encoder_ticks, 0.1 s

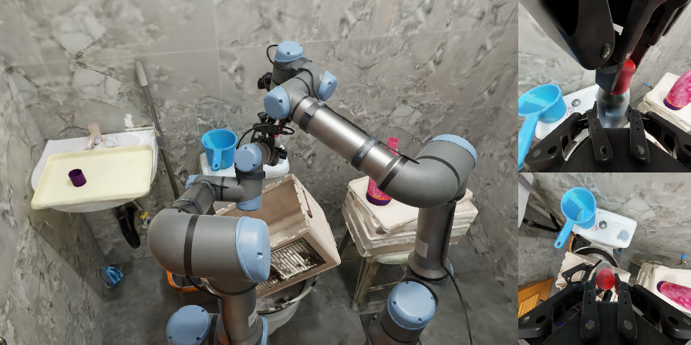R joints -47 -102 -65 -92 87 22, 554 4 1034, 16 8 -98, 33 -94 -2, 36. L joints -101 -89 -121 -3 78 7, 558 7 951, 77 -36 -53, -43 -90 0, 52. Camera -443 165 1761, 73 -8 -67, -11 -99 0
1509,882,1311,996,3041,2300,36,904,1039,674,2013,2932,2128,52

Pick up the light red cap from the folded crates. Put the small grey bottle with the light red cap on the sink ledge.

1514,878,1324,981,3029,2367,0,904,1039,674,2013,2932,2128,12
